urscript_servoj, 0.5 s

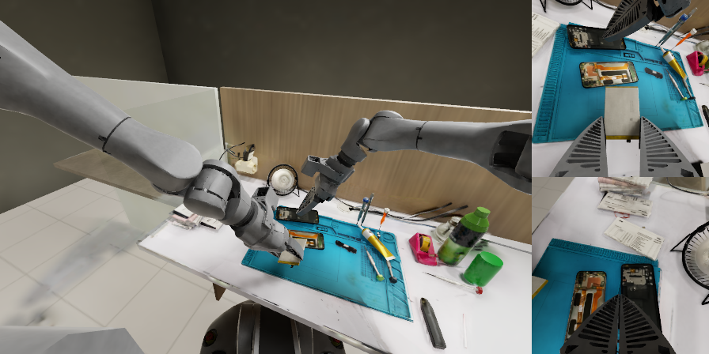R joints -3 -42 -92 -77 36 -32 57, 353 -91 69, 8 45 -89, 99 -14 1, 0. L joints -35 39 143 -136 -144 -5 27, 158 -34 85, 29 -46 -84, -37 -86 34, 59. Base. Camera -236 28 569, 86 1 -52, 1 -100 1
servoj([-0.0494, -0.7341, -1.6111, -1.3381, 0.6238, -0.5533, 0.9978]) # right
rq_move(255) # right
servoj([-0.6034, 0.6865, 2.4994, -2.3691, -2.5067, -0.0804, 0.4668]) # left
rq_move(130) # left
set_base([0.000, 0.000, 0.0000])

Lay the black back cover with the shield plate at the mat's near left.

servoj([-0.0477, -0.6315, -1.6149, -1.1344, 0.5996, -0.4673, 1.0784]) # right
rq_move(119) # right
rq_move(143) # left
